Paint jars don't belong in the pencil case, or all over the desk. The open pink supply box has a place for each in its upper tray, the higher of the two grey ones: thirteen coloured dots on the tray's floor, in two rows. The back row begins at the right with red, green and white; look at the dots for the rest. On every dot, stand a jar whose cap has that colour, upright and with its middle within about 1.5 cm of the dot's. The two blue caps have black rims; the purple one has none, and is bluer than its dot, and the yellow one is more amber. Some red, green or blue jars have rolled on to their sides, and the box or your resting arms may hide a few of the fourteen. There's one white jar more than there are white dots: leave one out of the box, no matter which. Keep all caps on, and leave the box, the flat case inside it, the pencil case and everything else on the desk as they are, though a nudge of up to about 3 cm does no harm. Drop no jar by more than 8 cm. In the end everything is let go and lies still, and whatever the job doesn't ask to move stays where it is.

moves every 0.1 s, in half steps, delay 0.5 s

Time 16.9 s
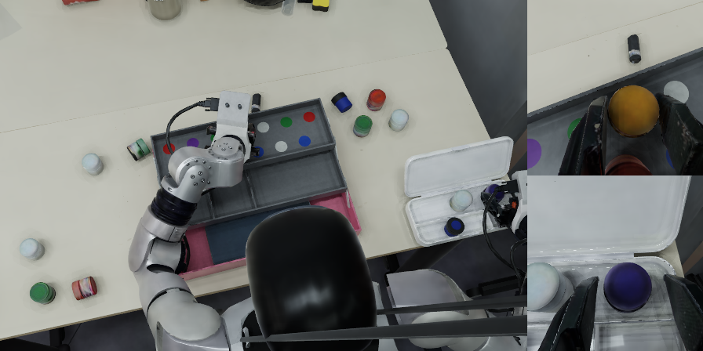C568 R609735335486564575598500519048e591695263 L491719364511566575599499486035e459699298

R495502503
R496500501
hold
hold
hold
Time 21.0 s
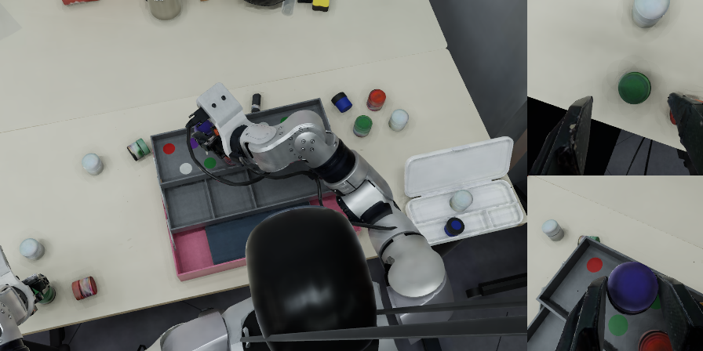C568 R475705353440561551569508571034e540692320 L405723290478591535585500553056e438673241

R487482495506496501490
R487484495506496501490
R489488496
R494492499
R496492499
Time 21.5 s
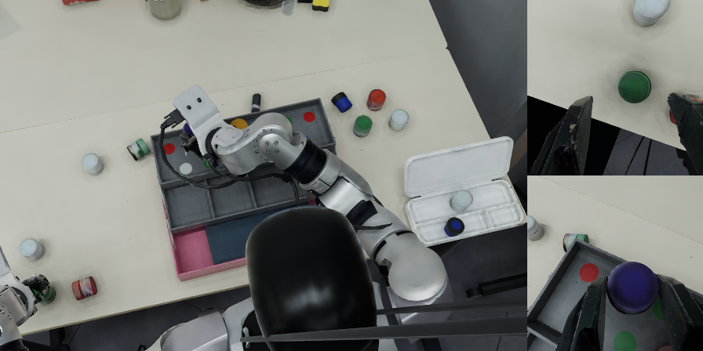C568 R472709355451567556576501565034e532688319 L405724289478591535584500554056e438673240

R498496498
hold
hold
hold
hold
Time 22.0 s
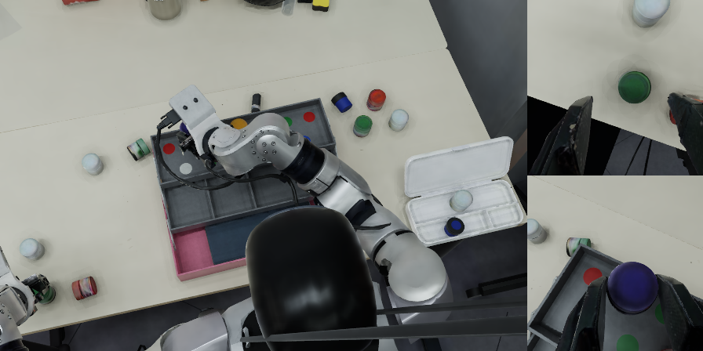C568 R470707354450566557575499566034e531688319 L405724289478591535584500554056e438673241

R500520500 L503524505
R500538500 L508546510
R500548502 L508566512500500500491
R500546502 L504574509498500498491
R499534504 L499560504498500500494
R501524504 L494546497
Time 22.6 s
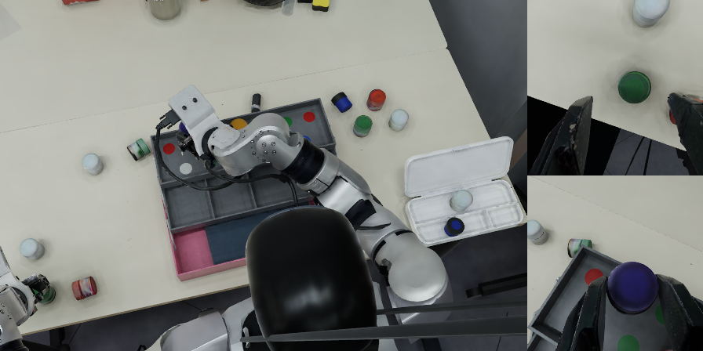C568 R470707354450565557575499567034e531688319 L405724289478591535584500554056e438673241

R501512504502500500514 L497526493
R503510505500502500509 L497514493
R503506505500502498506 L497506493
R506506503 L497504495
R506506503 L499504496
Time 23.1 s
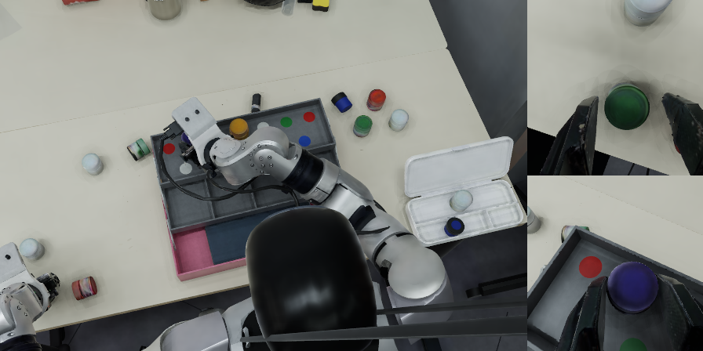C568 R470716354450565556574500567034e533692318 L406735293478591536584499553048e437677242

R504504503 L499504496
R504504501
R504504501
R502504500
hold
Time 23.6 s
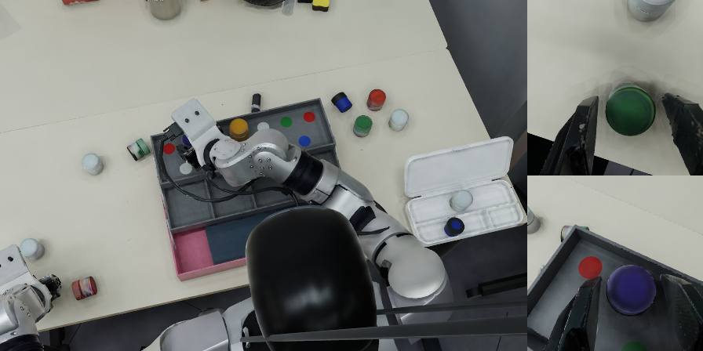C568 R470716354449565557574500567043e533692317 L405737292478591536584499554048e437677242

hold
hold
R500486500 L500500500500500500475
R498472498500498502500 L500500500500500500475
R501450496501496504500 L500500500500500500485
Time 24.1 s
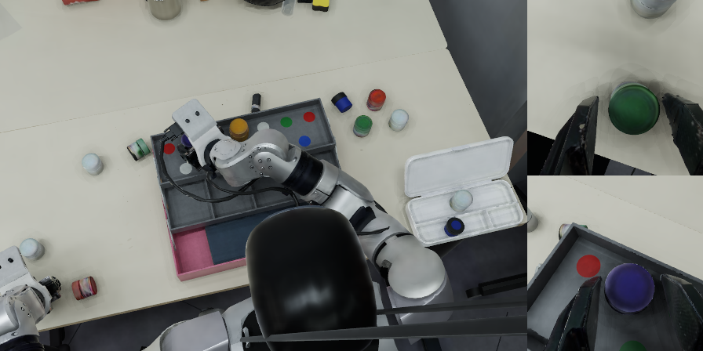C568 R470717354450565557575499567043e533692317 L405737292478591535584500554048e437678242

R499436494500494508500 L500500500500500500491
R532442502499492506513 L500482500502500498491
R563456510497490506513 L502464500502500498491
R603474515493488505508 L517428515521500486490
R620486512490486508500 L533402539539502475490
R630492510490488508500 L557388564560508460490
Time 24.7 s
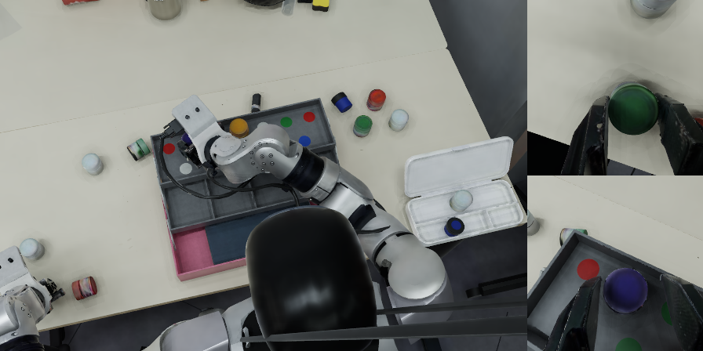C568 R470712354450565557574499567043e534691318 L405737292478591535584500554032e437677242

R630494510490492508500 L573386575570514452490
R628496512491498506500e621480484 L590398584571524446490
R631500516491504502500e619468475 L599408590569530446490
R629506516490510500500 L609422594561540446490
R624512513488512498500 L613434592552546449490e483530548
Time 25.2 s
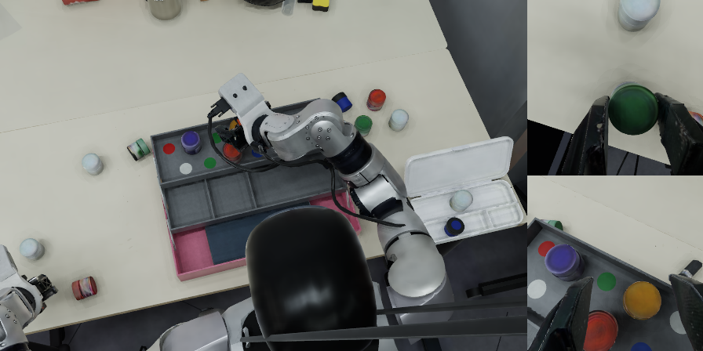C568 R491707359447566553572502569055e548691321 L408726294485588546583486553032e438676240

R634512523491520494500 L611450590536552462490e477520567
R641512528492524490500 L610464584524556472490
R643520531492530488500e553460465 L597492567507554493490
R644522533492532488500e542460469 L586498561505550507490
R639532530492532486500 L578508553500544520490
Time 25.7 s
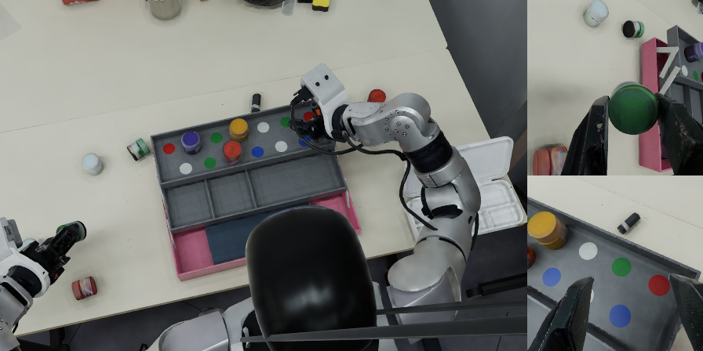C568 R522710362449570549574508567055e573687317 L427706313526553581576437517032e438679242

R633540529492532486500 L572512550499542526490e499502583
R607538524494528487500 L566518547496540534490e506502589
R586532518496522489500 L566524547493538539490
R551518510499514494500 L564528551492538551490
R529506506500508498500 L567530555492538555490
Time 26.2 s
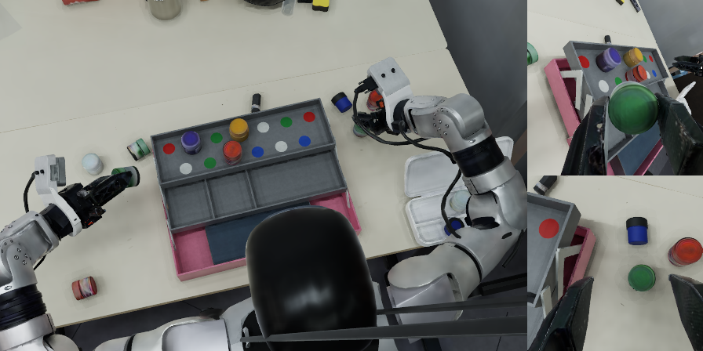C568 R551715367465578551586505551055e585680310 L449696331562534571567430475032e434679259

R515496505 L568538560489538567490
R513492505 L566544561490536575490
R511492504 L557554555491534582490
R509490506 L542556549493530582490
R509492506 L522548537496522566490
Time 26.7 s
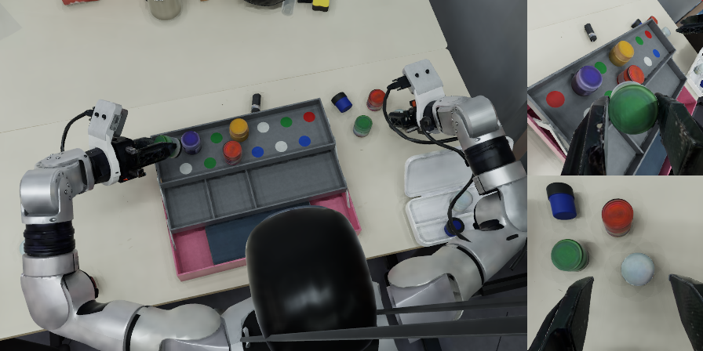C568 R568722370478583551592500539055e586679308 L466696344570551551572451451032e437677280

R506494503 L507532528500516553490
R502496502 L495514515503508529490
L498498510503504515490
L499490508503502505490
L499488506
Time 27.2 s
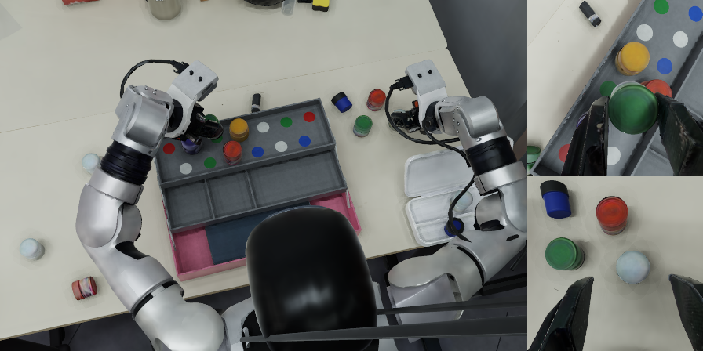C568 R569722370479583552593500537055e587679308 L481706356545584530571486431032e450669301

L503486507
L503484507
L501490504
L502494502
hold
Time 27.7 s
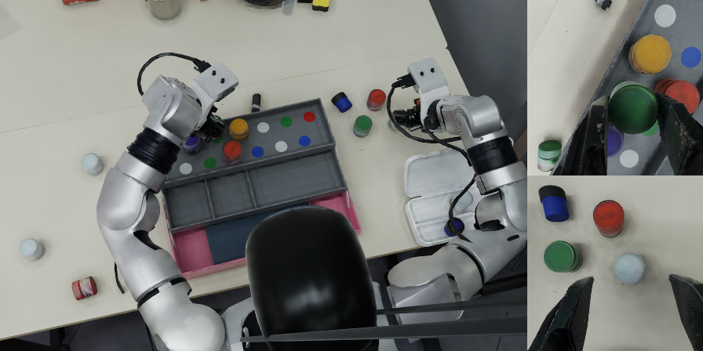C568 R569722371479582553593500537055e587679308 L480711358532591526569497428032e456668305

hold
hold
hold
R499522506 L502518500
R498544512 L502536502
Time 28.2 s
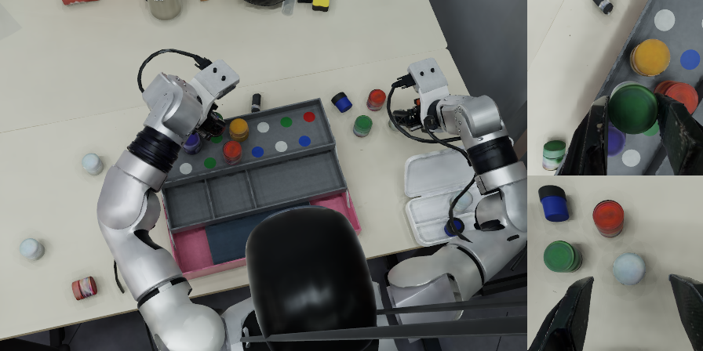C568 R569722371479582553593500537055e587679308 L481709358532591527568498427032e456667306

R498564520500500498492 L502546502
R501572518498500498492 L504542503
R503556515498500498494 L504530501
R504536511 L506520501
R503518507 L504510501502502498514
R500510502 L504504501500500498509
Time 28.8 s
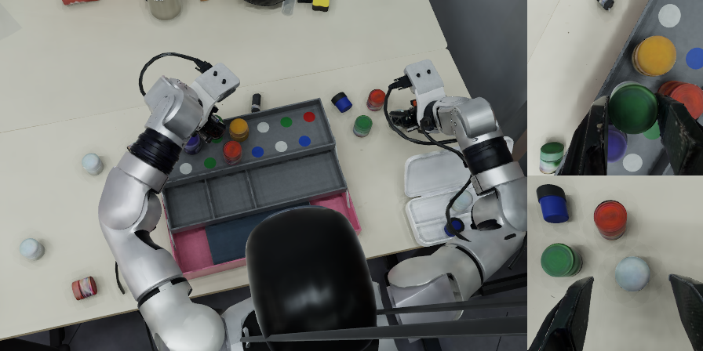C568 R568725372478582553593501537054e586681309 L480713358531591527569498427032e456669306

R500504500 L502502498500500498505
hold
hold
hold
hold
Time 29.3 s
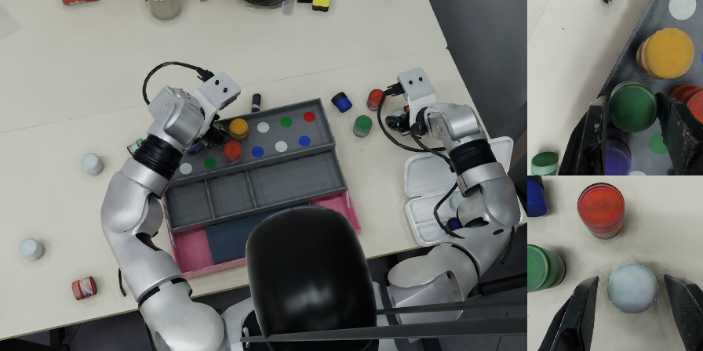C568 R568734374479583552593500537047e583685310 L481718359531591528568499427038e456673306

hold
hold
hold
R500502500500500500474 L502486500502500498500
R500502500500500500474 L500472502507498497500
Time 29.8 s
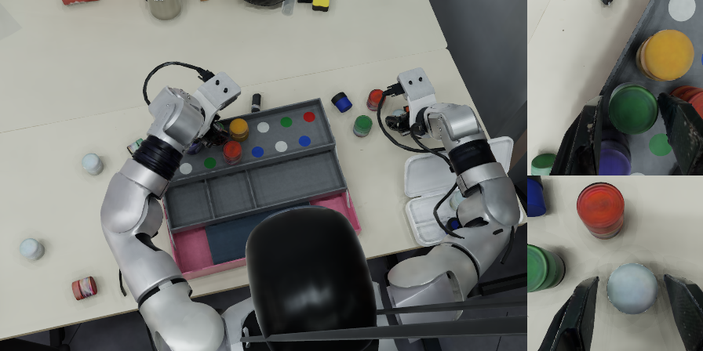C568 R568734374479583552593500537047e582685310 L481718359531591528568499427041e456673305

R500502500500500500485 L496450497511498496500
R500502500500502500490 L495434493516498493500
R498478500500500500490 L476446465516494479516
R494456499500498502490 L458464439517488463516
R472422495498490502490 L449478423520480457510
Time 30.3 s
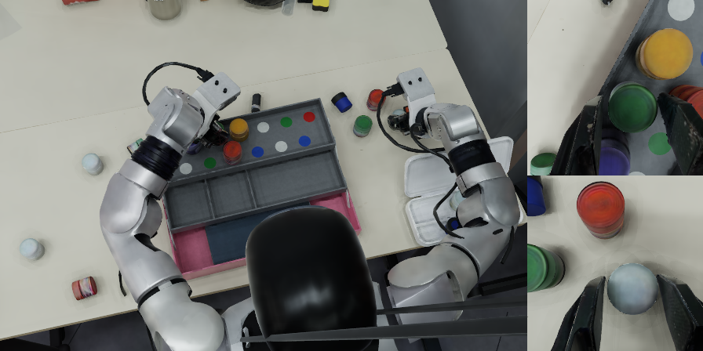C568 R568735374479583552593500537035e582685310 L481718359532590528569499427040e455673304

R454398493499486504490 L461474424524478458500
R422398483497476506490 L463472428522472468500
R401410473495470507490 L458470433521468475500
R380428469495466507490 L455474437515466485500
R370446466493462507490 L451478436510466490500e486484390
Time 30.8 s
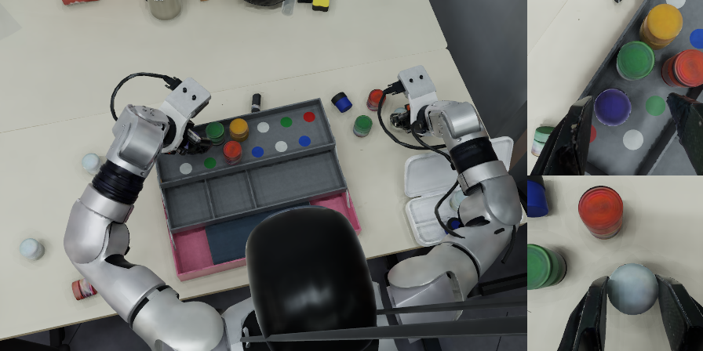C568 R568731374480583552593499538033e582683311 L472711351540583539575495434055e444675294

R364462464495462505490 L447482435505464495500e495478397
R366468467498462502490 L443486434503464496500
R362480464498464500490 L438490429502460500500
R364484466500466498490 L422496418497454507500
R369496469503472496490e428484527 L411510402489448514500
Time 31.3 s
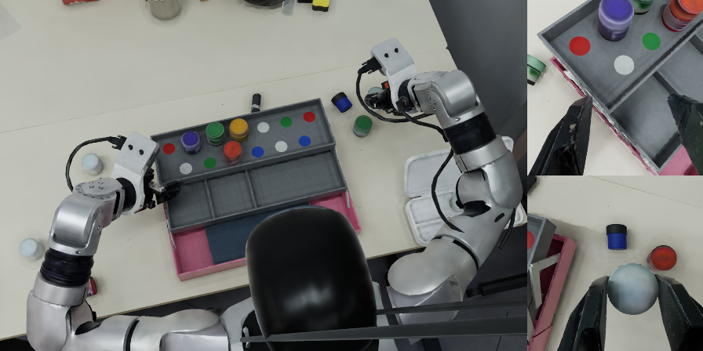C568 R549711372467582546583503555033e579675316 L460713333541573555588484455056e434683268

R377500473505476495490e427480521 L403522390482444519500e534504415
R402506478505484495490 L403538388478442520500e536492417
R422510481503488496490 L408542393476442520500
R463504493 L430538426485454515500
R480498498 L450540442486466512500
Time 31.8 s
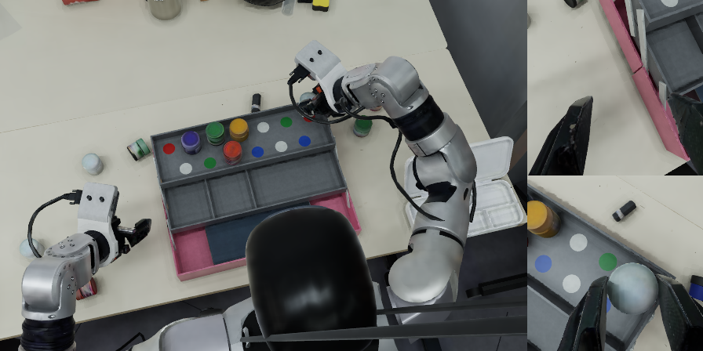C568 R519705366454582534565504576033e564674324 L446715315522576561598483486056e436684248

R494494501e502484500 L470530464489480506500e512486480
R494494499e502484500 L482520476491490502500e505480485
R494494497 L492508488496496501500
R494494497 L497504493
R496494499 L496506491
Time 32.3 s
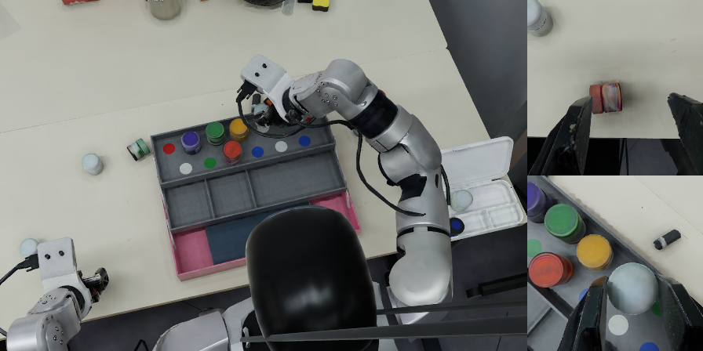C568 R502707362454583531557500583033e553672327 L428723294489585552597497526056e443685234

R498494500 L498506489
L498506491
L497504495
hold
hold
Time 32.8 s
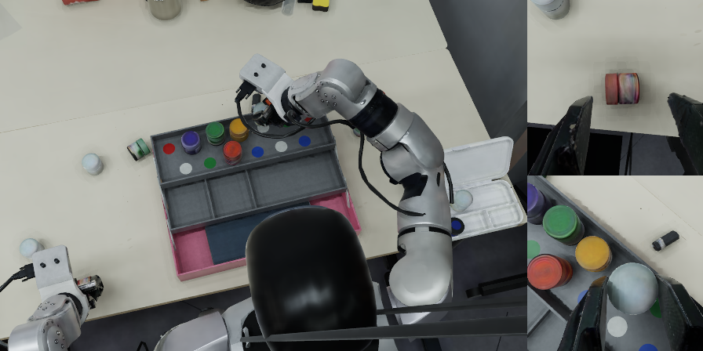C568 R502707363454583532556499583033e554671327 L425725292485586549595499531056e444684232

hold
hold
R502518498 L495520505500498500500
R503538496 L492542511500496500500
R501550496 L491560515500496498491
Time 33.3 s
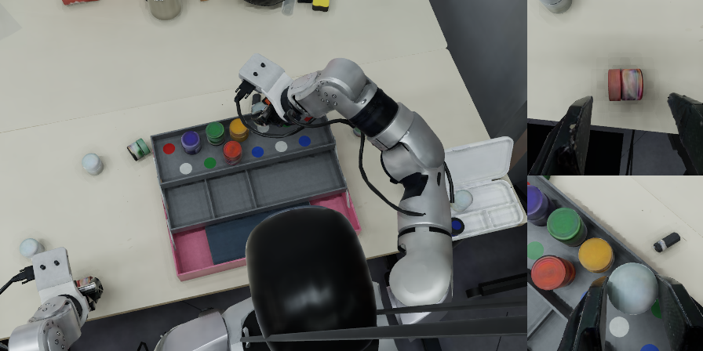C568 R502706362453583532556500583033e554671327 L425726291484587547595500532056e444684231

R500548498 L493566513498498500491
R500536502 L494554509498498500495
R498526500 L497538507
R496514499502498498514 L499518504
R496508497500498498509 L502508502
R497506495500498498506
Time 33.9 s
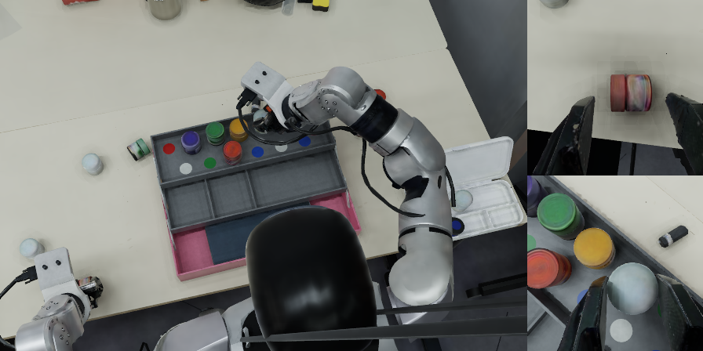C568 R502712362453583531557501582033e555674326 L424733293484587547594499534051e444686232

R498506498
R498504498
R499504496 L502498502
R498504498
hold
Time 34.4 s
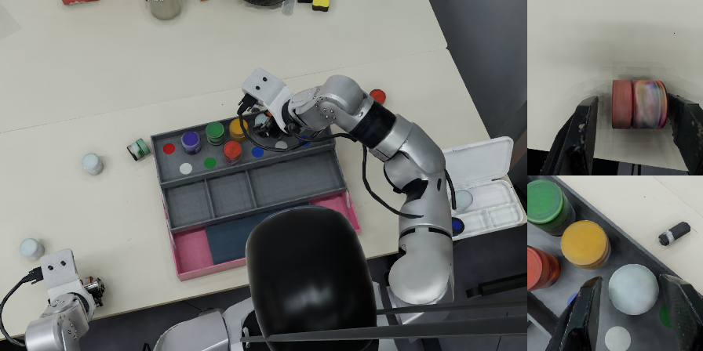C568 R502716362454583532557499582042e555676326 L423739293483587546594500535048e444689234

hold
hold
hold
R500486500502500502500 L500498502500502500474
R498472500 L500498502500502500474
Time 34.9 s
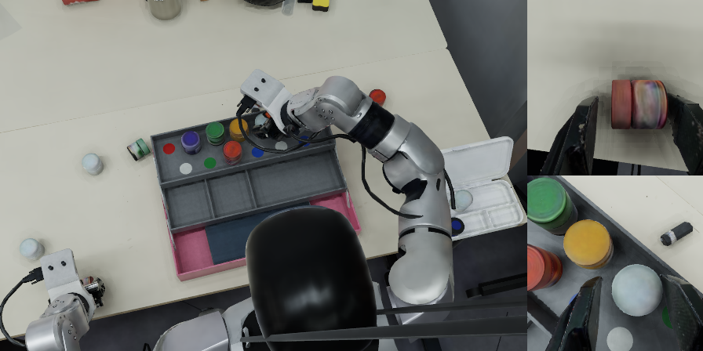C568 R502716362454583532556499583042e555676326 L423739293483587546594500535048e444689234

R501450496504500509500 L498500502500500500485
R505434493506500513500 L498500500500500502491
R539440475498504524514 L498498500502504498491
R567458456488506532514 L500496498503508496491
R586472443486512544509 L500488500507518493490
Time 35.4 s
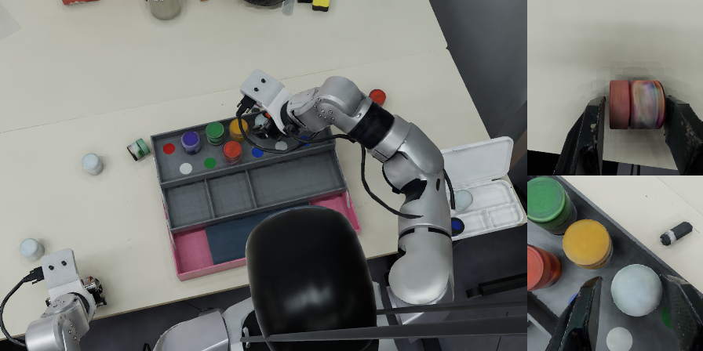C568 R502715362454583533556499583042e556677326 L423739294484587546594499534035e444689234

R579474437488512551500e630528414 L498482502512524492490
R570472442497512548500e616518402 L496482501514534490490
R563468449504510542500 L495484503516542491490
R554470453510508532500 L494488501513556494490
R558472462514508523500 L496494497511566496490
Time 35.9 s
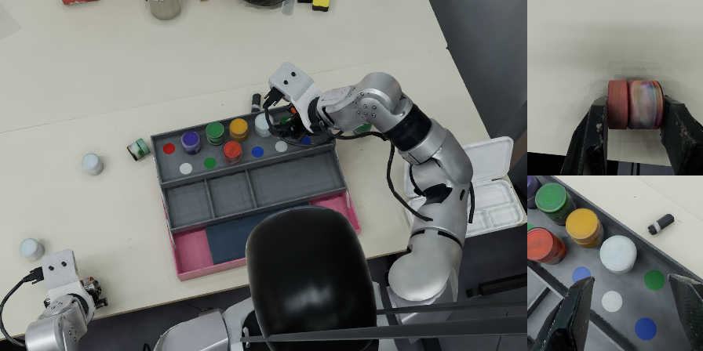C568 R513708358446577534561508579054e568677322 L424739293487587548595497531033e444687233

R563474467517508515500 L497498493506576501490
R569476468519510510500 L498502489504580503490
R582478466519516506500e521514390 L499504486503582507490
R590480464522520502500e506528379 L499506482502582509490
R612494454522530492500 L500508478500582510490
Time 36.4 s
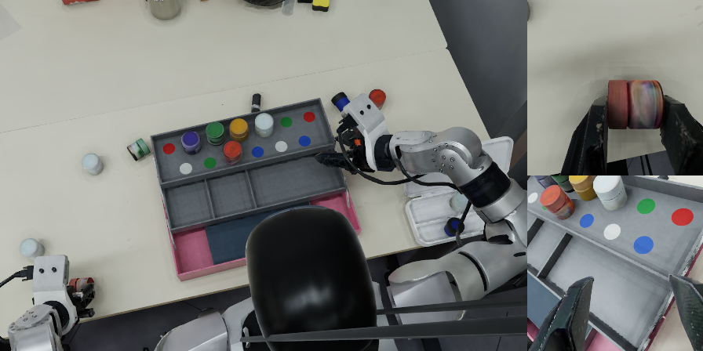C568 R531710345432564536565530570055e591682300 L424736293510582556599488500033e443681232

R630504445520538481500 L500508478497582514490
R637514440515544472500 L499510473495580515490
R640520439512546468500 L497510471493578517490
R632530437507546465500 L497510473493564515490
R628540436501544464500 L497510475492550511490
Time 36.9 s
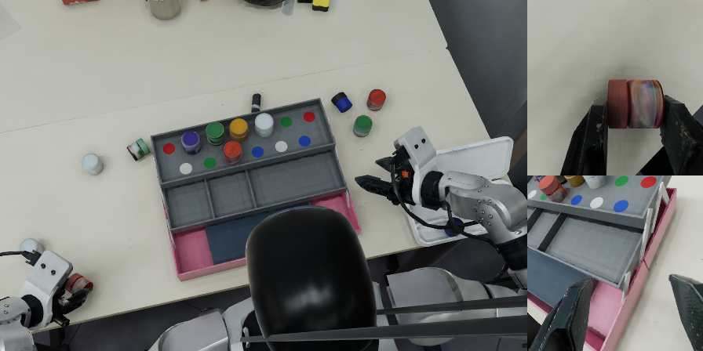C568 R549711334434556549572530562055e596683274 L424735293538580546582494443033e439681240

R595540449498534469500 L500518480493526505490e493494525
R571540458494524477500 L499524486494510501490e495494517
R538530472494512489500 L500518492
R520518481493506495500 L500512502
R507510487494502499500 L500506502502498498516
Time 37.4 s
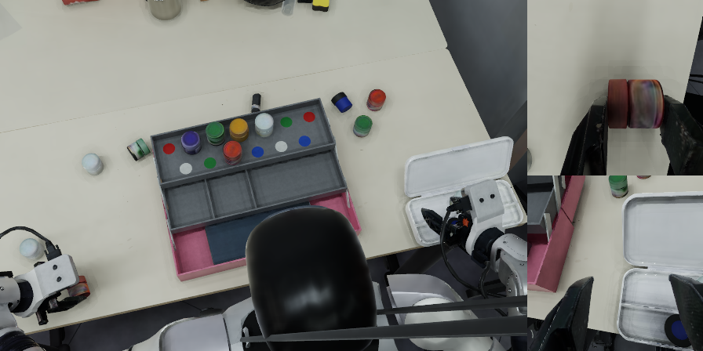C568 R577716320467560573594511533055e586685246 L423735291548585522539501408033e436685251

R502508488 L500502502502498498516
R502508488 L500500500500498500511
R500508488
R500506490
R499504494 L497496504
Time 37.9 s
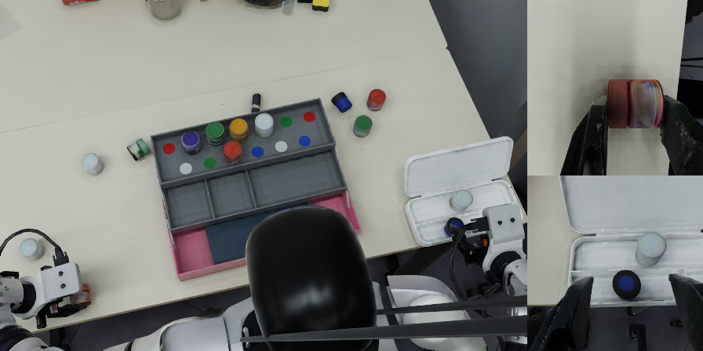C568 R588721315485563577598500520055e580685239 L423739288548586514531499405034e435685254

L498498502
hold
hold
hold
hold
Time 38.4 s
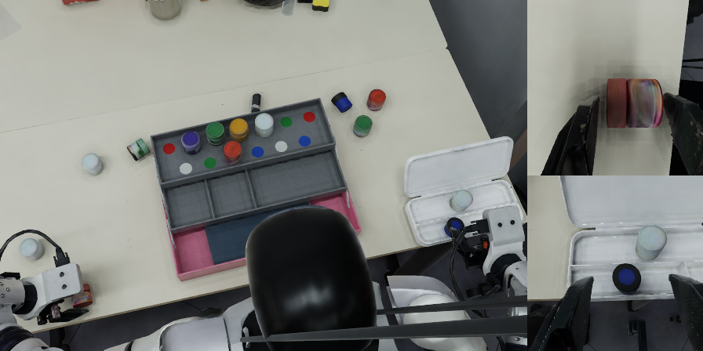C568 R588721314485564575598500520055e579685239 L423739288548586515531499405047e435685254

R498522510 L500496500506496501500
R496546520 L502492500514492503500
R497562526500500498492 L503472507527484499500
R498568524498500498492 L503452517538478493500
R497552518498500498494 L504438523519478483500
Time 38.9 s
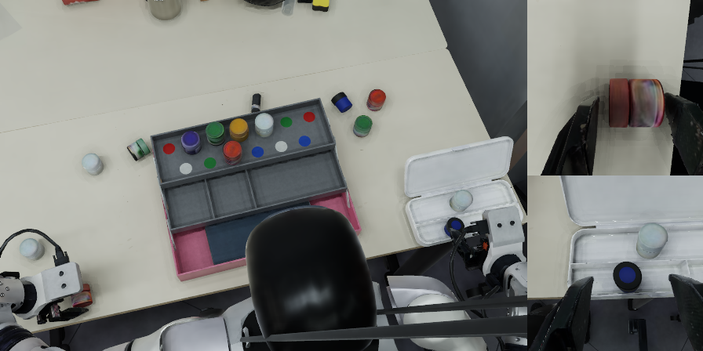C568 R588722314485565575598500520055e579685239 L423739289548586515532499405047e435684253

R498538512 L503432525495480473500e493462517
R499518506 L503450517465474471510e489458537
R499508504 L502476498444464473510
L504498489437456478506
L505500493438454484500
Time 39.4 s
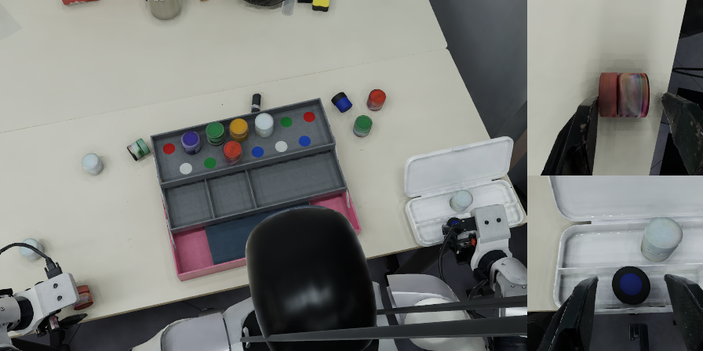C568 R587731318485564575598500520048e580690242 L423736287547583529543507410047e435680248

L502502490441452491500
L500504488442452497500
L497506485444452506500
L496504489447452510500
L494504491450454517500
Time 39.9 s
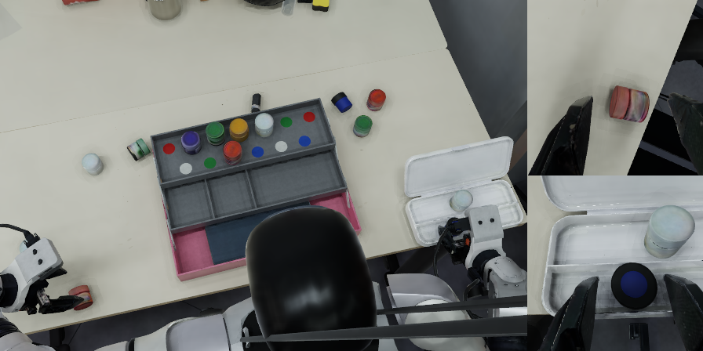C568 R587735319485565575598500519047e580692244 L423726291555581519561477424056e434673254

L494504491453454522500
L494508489456454526500e498494522
L493508493460456531500
L492510490460458537500
L488510488462462542500
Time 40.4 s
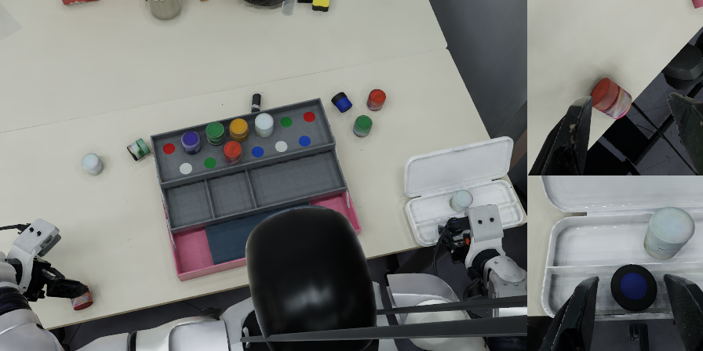C568 R587735319485565575598500520047e580692244 L424725292550586507581456462056e433670258

L489506492471472537500
L489502494480480533500
L491502496488490520500
L494500499494496511500e500494508
L493500503
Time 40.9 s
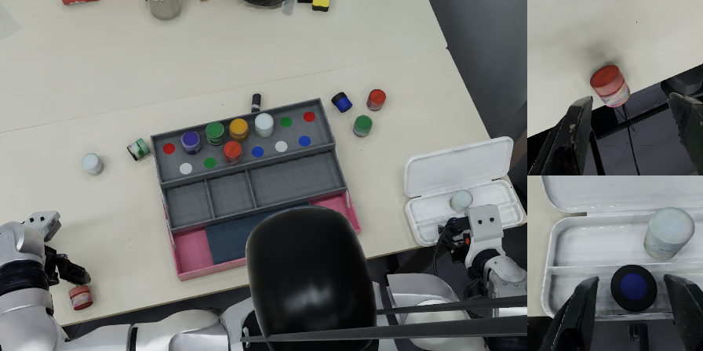C568 R587735319485564575598500520047e580692244 L423725292532595496595468502056e433670263

hold
L496504499
L497500504
L497500506
L499500506
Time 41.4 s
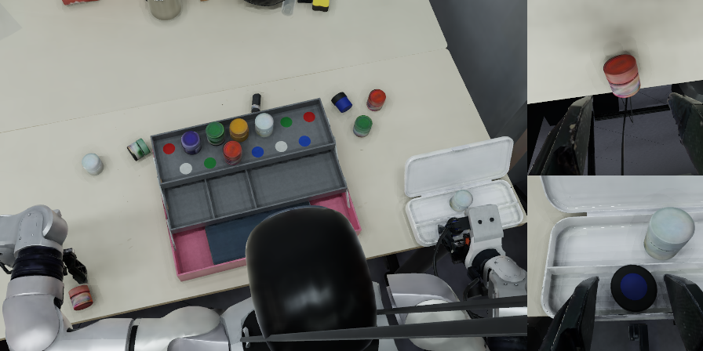C568 R587735319485564575598500520047e580692244 L422725292518598487597485516056e433671267

L499500504
hold
hold
hold
hold
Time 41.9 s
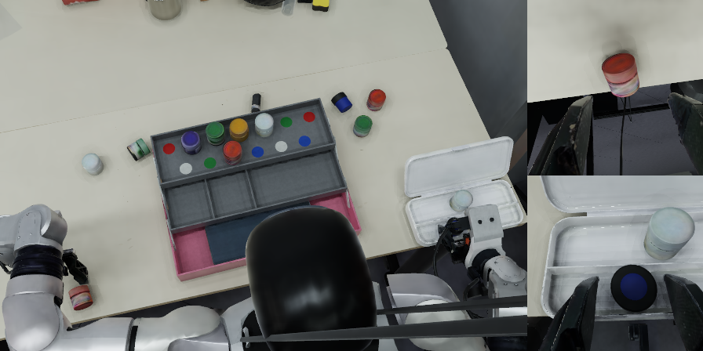C568 R587735319485564575598500520047e580692244 L422726291518597486597485517056e433671267

R500500500500500500475
R500500500500500500475
R500500500500500500484
R500500500500500500492
R500500500500500500492
R500500500500500500492
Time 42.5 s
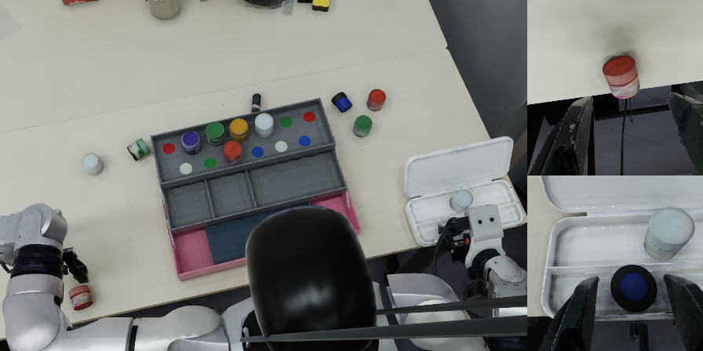C568 R587735319485564575598500520043e580692244 L422726292517598487598485516056e433671267

R500486500
R500474500
R496448501504496503490
R491432504505494507490
R457414514509482518490
R424402524513470529490
R386408536513458539490
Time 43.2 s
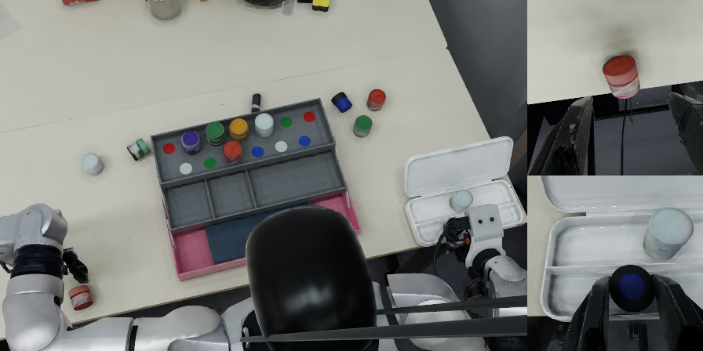C568 R587734319486565575598499520030e581692244 L422726292517598487598485516056e433671267

R366420540512452545490
R352440541508450542490
R348456539505450538490
R344472538501452527490
R347482536499454518490
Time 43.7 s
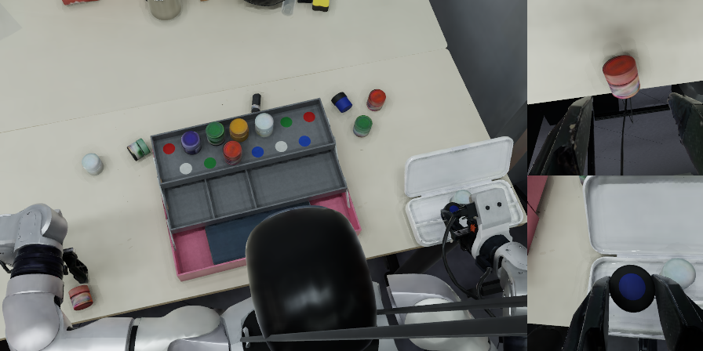C568 R580719323470558575594507532030e585688246 L422726292517598487598485516056e433671267

R360494533495460507490
R372504529494466499490
R385512525492474490490
R392516524493478484490
R396520523492480476490
